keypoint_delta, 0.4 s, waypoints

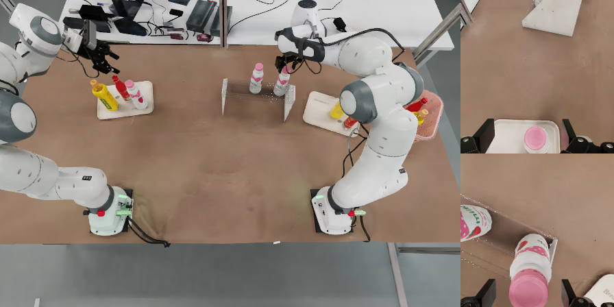R 302 965 837, 1 100 -1, 94 -1 33, 72. L -482 838 744, 59 80 12, 19 0 -98, 75. Camera 1158, 1 93 36, 100 -2 0

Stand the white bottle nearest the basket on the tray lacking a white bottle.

R503503497501499504493500501 L500500500501500496499500505
